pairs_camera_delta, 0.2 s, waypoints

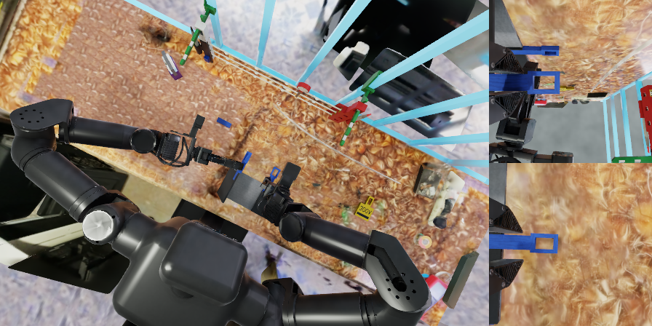R 115 78 944, 7 -19 98, 90 44 2, 33. L -20 10 869, 92 28 28, 25 15 -96, 22. Camera 996, 0 2 -100

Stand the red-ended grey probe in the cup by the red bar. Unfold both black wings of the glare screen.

R: position x=-4 y=+1 z=+3 rotation rx=+0.1 ry=-0.2 rz=+0.1 grip=-1 | L: position x=+0 y=+0 z=+0 rotation rx=+0.1 ry=+0.0 rz=+0.0 grip=-6
